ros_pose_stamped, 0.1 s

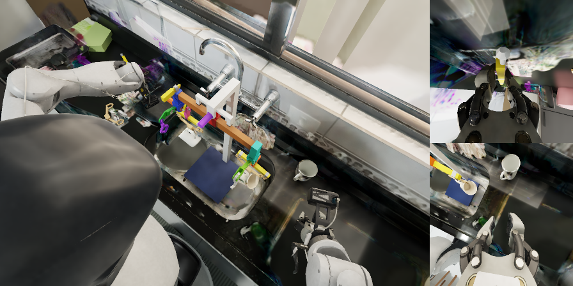R 417 -311 205, 58 28 -77, 43 -90 -1, 27. L 513 567 38, 32 41 -85, -91 37 -17, 14. Camera 149 -174 931, 35 28 -89, 62 -78 0
right_pose: {position: {x: 0.4167, y: -0.3111, z: 0.2053}, orientation: {x: -0.917, y: -0.204, z: -0.333, w: 0.078}}
right_gripper: {position: 0.0273}
left_pose: {position: {x: 0.5131, y: 0.5668, z: 0.0379}, orientation: {x: -0.557, y: 0.786, z: 0.075, w: 0.259}}
left_gripper: {position: 0.0145}

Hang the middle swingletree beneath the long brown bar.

right_pose: {position: {x: 0.4168, y: -0.3110, z: 0.2052}, orientation: {x: -0.917, y: -0.204, z: -0.333, w: 0.078}}
right_gripper: {position: 0.0277}
left_pose: {position: {x: 0.5146, y: 0.5655, z: 0.0548}, orientation: {x: -0.557, y: 0.785, z: 0.072, w: 0.261}}
left_gripper: {position: 0.0000}
